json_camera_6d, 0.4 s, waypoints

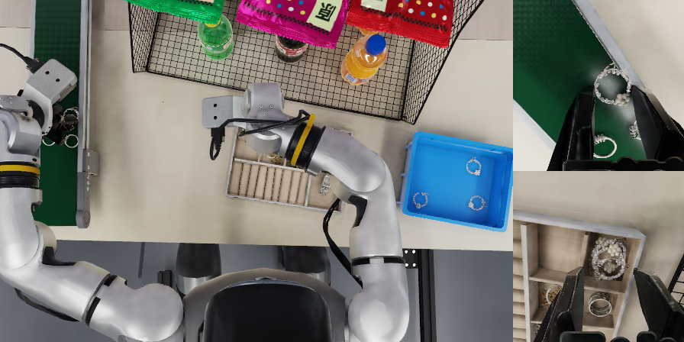R -5 -83 841, -8 10 99, 1 -100 10, 37. L -322 -92 789, 14 -12 98, 83 56 -5, 26. Camera 866, 0 -9 -100
{"right": {"position": [-0.005, -0.083, 0.841], "rotation": [-0.997, -0.014, -0.078, 0.006, -0.995, 0.098], "gripper": 0.037}, "left": {"position": [-0.322, -0.092, 0.789], "rotation": [0.546, -0.818, -0.182, 0.825, 0.562, -0.050], "gripper": 0.026}}

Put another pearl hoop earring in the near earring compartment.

{"right": {"position": [-0.005, -0.083, 0.841], "rotation": [-0.997, -0.015, -0.078, 0.007, -0.995, 0.098], "gripper": 0.038}, "left": {"position": [-0.320, -0.093, 0.790], "rotation": [0.552, -0.815, -0.176, 0.821, 0.568, -0.055], "gripper": 0.019}}
